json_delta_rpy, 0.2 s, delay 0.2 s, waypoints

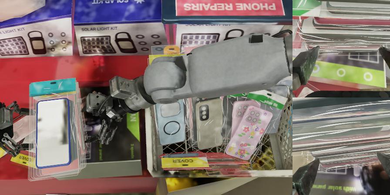R 408 176 329, 1 73 -68, 100 -1 0, 88. L 423 293 328, 0 -76 -65, -100 0 0, 88. Camera 117 62 1123, 39 -8 -92, -21 -98 0

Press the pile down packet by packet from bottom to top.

{"right": {"position": {"x": -0.3, "y": 8.2, "z": -2.0}, "rotation": {"roll": -0.4, "pitch": 0.0, "yaw": 0.4}}, "left": {"position": {"x": -0.1, "y": -10.2, "z": 0.0}, "rotation": {"roll": 0.0, "pitch": 0.0, "yaw": -0.1}}}
